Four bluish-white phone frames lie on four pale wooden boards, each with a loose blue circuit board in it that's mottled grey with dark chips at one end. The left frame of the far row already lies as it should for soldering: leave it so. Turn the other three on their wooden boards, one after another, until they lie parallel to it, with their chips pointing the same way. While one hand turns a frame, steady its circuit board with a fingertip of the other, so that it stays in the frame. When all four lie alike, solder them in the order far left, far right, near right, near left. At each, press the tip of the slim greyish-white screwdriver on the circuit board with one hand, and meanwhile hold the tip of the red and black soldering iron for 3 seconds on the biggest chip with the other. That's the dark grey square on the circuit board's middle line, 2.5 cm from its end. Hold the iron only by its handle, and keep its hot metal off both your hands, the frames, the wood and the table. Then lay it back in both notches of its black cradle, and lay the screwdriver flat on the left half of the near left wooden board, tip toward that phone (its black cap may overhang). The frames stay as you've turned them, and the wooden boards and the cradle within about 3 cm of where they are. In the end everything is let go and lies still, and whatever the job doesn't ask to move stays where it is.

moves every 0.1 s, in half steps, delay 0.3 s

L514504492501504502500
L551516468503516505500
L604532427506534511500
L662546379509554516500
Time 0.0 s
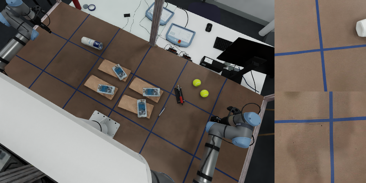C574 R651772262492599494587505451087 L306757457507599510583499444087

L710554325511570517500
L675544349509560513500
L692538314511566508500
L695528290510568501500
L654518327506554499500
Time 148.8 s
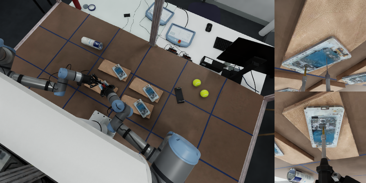C574 R433779338450559563421500438021 L424790349577563499501500600007

R502506499 L496508500
R502506499 L496508500
R502506499 L496508500
R502506499 L496508500
R502506499 L496508500
R502506499 L496508500
R502506499 L496508500
R502506499 L496508500
R504506498 L496508500
R504506498 L496508500
R504506498 L496508500
R504506498 L496508500
R504506498 L496508500
R504506498 L496508500
R504506498 L496508500
R504506498 L496508500
R504506498 L496508500
R502506499 L496508500
R502506499 L496508500
R504506498 L497508499
R504506498 L497508499
R504506498 L497508499
R504506498 L496508500
R502506499 L496508500
R502506499 L496508500
R502506499 L497506499
R504506498 L497508499
R504506498 L496508500
R504506498 L496508500
R504506498 L497506499
R502506499 L497506499
R502506499 L496506500
R504506498 L496506500
R504506498 L496506500
R504506498 L497506499
R504506498 L497508499
R502506499 L497508499
R502506499 L497508499
R500500500 L498504501
R499494503 L500502500
R499494503
R499488503 L504496498
R500482500 L506492499
R501474502 L506480499
R501466502 L504470500
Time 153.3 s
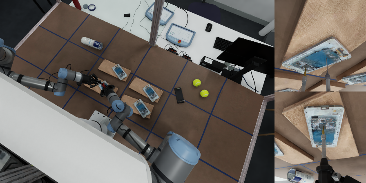C574 R433779338450559563421500438021 L424790349577564499501500600007

R502464504 L503460501
R502468504 L501464502
R504476503 L501474502
R504482503 L501484502
R504488503 L501492502
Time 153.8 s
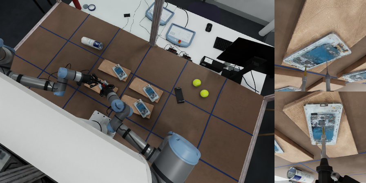C574 R433776337450560563421500438021 L425787349577564499501500600007

R504492503 L498496501
R504494503
R504494503
R503496501
R501496502
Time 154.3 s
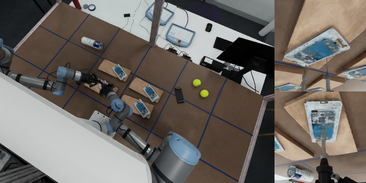C574 R433774338450560563421500438021 L425785349577564499501500600007

hold
hold
hold
hold
R509502500507494492490 L496504502512512500493
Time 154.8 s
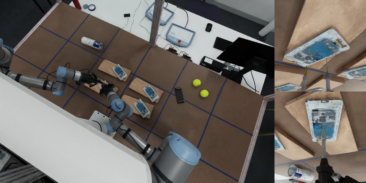C574 R433773338450559563421500438021 L425785349577564499501500600007

R520502498513486482490 L491506505523522501493
R529502498517480473490 L487510505533534502493
R538502498520476466490 L483512507540540503493
R540504498520474462490 L481514506544544501493
R542504497522474461490 L481514506545546503493
R542504497521474459490 L481514506547548502493
R544504497521474459490 L479514507547548502493
R544504497521472459490 L480514509547550502493
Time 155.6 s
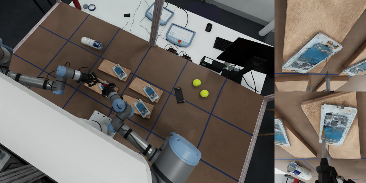C574 R437773338452561563429516432021 L423786350576565497518484597007

R545504498521472459490 L480514509546550500493
R545504498521472459490 L480514509546550500493
R543504499521470459490 L479514507546550500493
R543504499518470458490 L479514507546550500493
R542504497518470458490 L479514507546550500493
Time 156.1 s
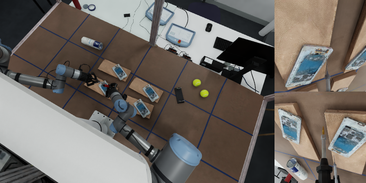C574 R444774337456564564445537425021 L420788351574567494541462583007

R544504497518470458490 L479514507545550498493
R544504497518470458490 L479514507545550498493
R544504497516470459490 L479514507545550498493
R545504498516470459490 L479514507545550498493
R545504498516470459490 L479514507544550497493
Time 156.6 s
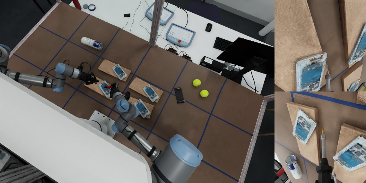C574 R449774337460566564464553423021 L417789352573568491558446561007

R542504497516468459490 L479514507544550497493
R542504497516468459490 L481514506542552497493
R542504497515468460490 L479514507542552497493
R542504497514468458490 L479514507542552497493
R544504497514468458490 L479514507543552495493
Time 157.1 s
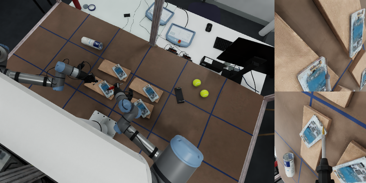C574 R457775337465568564491565425021 L414792353571570489570434528007

R544502497514468458490 L479514507543552495493
R544502497512468459490 L480514509543552495493
R544502497512466459490 L480514509542552493493
R542504497512466459490 L482514508542552493493
R542504497512466459490 L479514507540552494493
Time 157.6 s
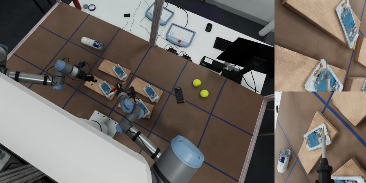C574 R463775336469571563518570431021 L411794354569571485571430493007

R542504497512466459490 L481514506540552494493
R544504497510466460490 L479514507540554494493
R544504497510466460490 L479514507539554492493
R544504497509466458490 L479514507541554491493
R544504497509466458490 L481514506541554491493
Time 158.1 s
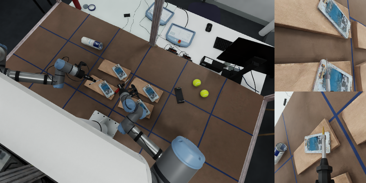C574 R469776336473573563544567440021 L408796355567573483563433460007

R542504497507466459490 L481514506540554490493
R542504497507464459490 L481514506538554490493
R542502497507464459490 L481514506538554490493
R544502497507464459490 L482514508538554490493
R544502497506464460490 L482512508538554490493
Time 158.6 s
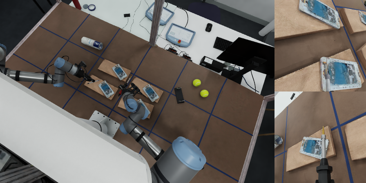C574 R475776336478575562567558453021 L405798356564574480545442432007

R544504497506464460490 L482512508537554489493
R544504497506464460490 L481512506537554489493
R542504497505464463490 L481512506536554487493
R533502498504472470490 L487510505529542491493
R531502499503474473490 L487510505526540490493
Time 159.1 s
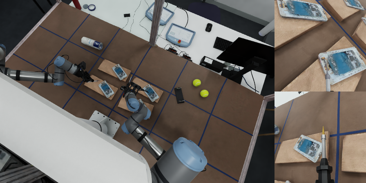C574 R482777335482577561584544469021 L402800358562575477520456412007

R529502498502476474490 L489508504525538491493
R527502499503476476490 L490508503523534492493
R527502499503478476490 L490508503523534492493
R524502498501478477490 L490508503521532493493
R524502498502480478490 L490508503518532492493
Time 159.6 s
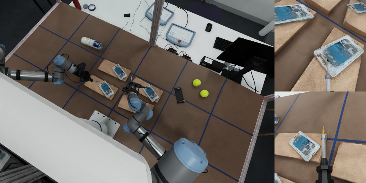C574 R487777335485578560593531483021 L400801358560576475499469405007

R521502497501480481490 L490506503517528493493
R520502498502482483490 L492506502517526493493
R520502498500484484490 L492504502515524494493
R518502499501486486490 L495504503515522494493
R515502499501486486490 L495504503513520495493
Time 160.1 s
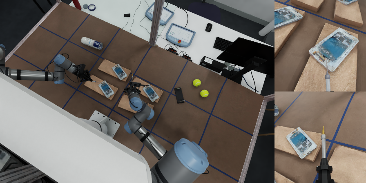C574 R491777335488579560598519495021 L398803359559576473480481404007

R515502499499488487490 L495504503511518496493
R513502499500488488490 L496504502509516495493
R511502499500490491490 L496504502507514496493
R511502499500492491490 L496504502507512496493
R509502500501492493490 L498502501507512496493
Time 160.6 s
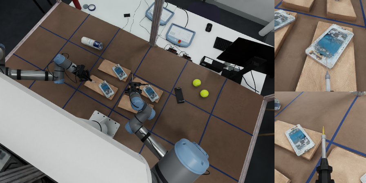C574 R493777335489580559599511502021 L397803359558577472469489405007

R509500500501492493490 L497502499507512496493
R509500500501492493490 L497502499507512496493
R509500500500492491490 L497502499507512496493
R509500500500492491490 L498502501507512496493
R509502500500492491490 L498502501507512496493
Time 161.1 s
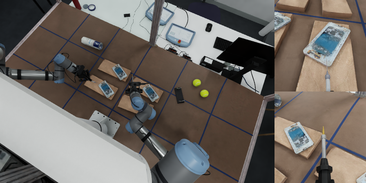C574 R494777335490580559600507506021 L396804360557577471464493407007

R509502500501492493490 L498502501507512496493
R508502498501492493490 L498502501508512498493
R508502498501492493490 L498502501508512498493
R508500498501494493490 L498502501506508499493
R506500499 L498500501504506498493
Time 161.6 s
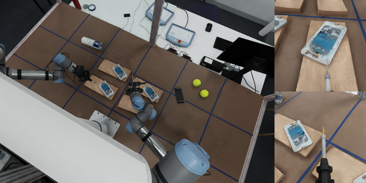C574 R496777335491581558599503511021 L395804360557577471458497409007

R504500500
hold
hold
R512506505
R544524517
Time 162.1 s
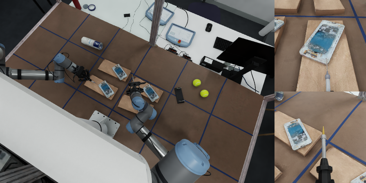C574 R497778334492581558599500514021 L395804360557577471454500411007

R593550533
R658580546
R726602554497500499490
R697584543
R745588534
